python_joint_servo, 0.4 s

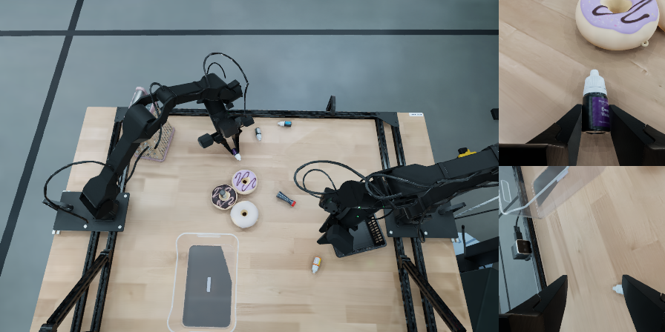R joints 14 64 49 -36 -11 45, -103 -166 185, -34 56 -75, 78 -29 -56, 40. L joints 46 142 109 -71 45 110, 214 73 27, -61 -38 -70, -52 86 -1, 18. Camera -295 20 1034, 41 0 -91, 1 -100 0
right.servo_j([0.252, 1.117, 0.863, -0.621, -0.200, 0.780])
right.gripper.move(0.040)
left.servo_j([0.806, 2.475, 1.911, -1.238, 0.782, 1.913])
left.gripper.move(0.018)

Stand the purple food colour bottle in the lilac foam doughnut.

left.servo_j([0.806, 2.457, 1.931, -1.274, 0.781, 1.916])
left.gripper.move(0.003)
